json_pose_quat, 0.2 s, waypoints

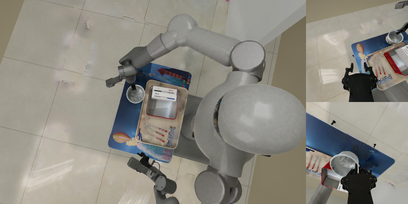R 440 -124 85, -6 10 -99, 50 -86 -12, 4. L 291 270 212, 62 -16 -77, -25 -97 0, 43. Camera 265 95 1348, 3 -12 -99, -96 -27 1
{"right": {"position": [0.440, -0.124, 0.085], "rotation": [0.057, -0.963, -0.263, 0.016], "gripper": 0.004}, "left": {"position": [0.291, 0.270, 0.212], "rotation": [0.043, 0.934, -0.116, 0.336], "gripper": 0.043}}

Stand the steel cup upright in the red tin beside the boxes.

{"right": {"position": [0.442, -0.123, 0.089], "rotation": [0.057, -0.962, -0.266, 0.014], "gripper": 0.000}, "left": {"rotation": [0.044, 0.934, -0.116, 0.336]}}
